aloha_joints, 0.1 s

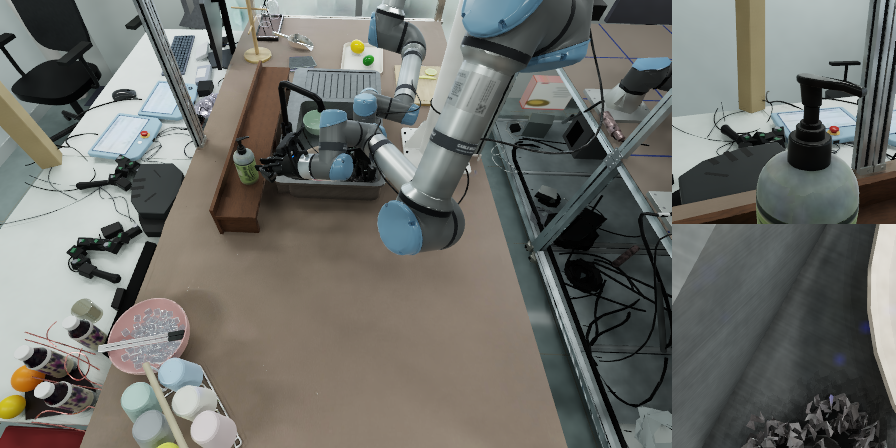R joints 14 -25 60 -67 104 53, 301 214 26, -4 23 -97, 48 -85 -22, 56. L joints -39 -115 -101 35 67 139, 646 317 204, 87 -35 -34, -37 -93 0, 29. Camera 378 1117 1003, 2 -58 -81, -100 -4 1
[-0.685, -2.015, -1.756, 0.604, 1.162, 2.427, 0.34, 0.251, -0.441, 1.042, -1.177, 1.816, 0.925, 0.64]

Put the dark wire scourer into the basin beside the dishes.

[-0.685, -2.015, -1.756, 0.604, 1.162, 2.427, 0.34, 0.250, -0.434, 1.024, -1.165, 1.816, 0.926, 0.18]
